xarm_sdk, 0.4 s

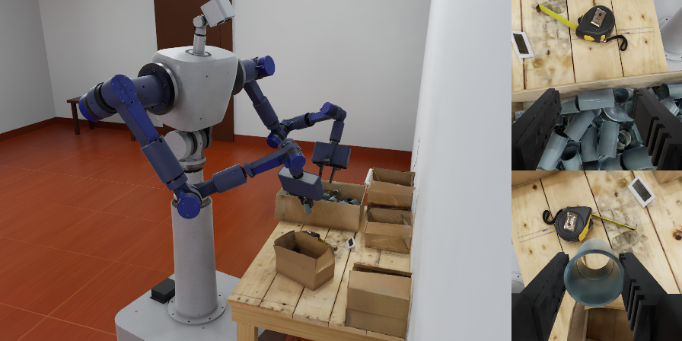R 418 109 222, 3 49 -87, 99 -10 -3, 27. L 360 392 209, 3 -53 -85, -99 -11 3, 41. Base. Head 17 63. Camera 1071 -1253 893, -51 79 -34, 84 54 0
right.set_servo_cartesian([418.5, 109.1, 222.3, -178.3, -29.4, 83.5])
right.set_gripper_position(278)
left.set_servo_cartesian([360.3, 392.1, 209.0, 178.0, -32.1, -82.9])
left.set_gripper_position(428)
base.move(0.0, 0.0, 0.0)
head.move(17.2, 63.0)

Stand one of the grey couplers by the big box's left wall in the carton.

right.set_servo_cartesian([463.6, 16.6, 200.8, -179.2, -16.6, 79.5])
right.set_gripper_position(237)
left.set_servo_cartesian([346.2, 490.9, 193.0, 178.5, -20.7, -78.5])
left.set_gripper_position(432)
head.move(17.2, 62.9)
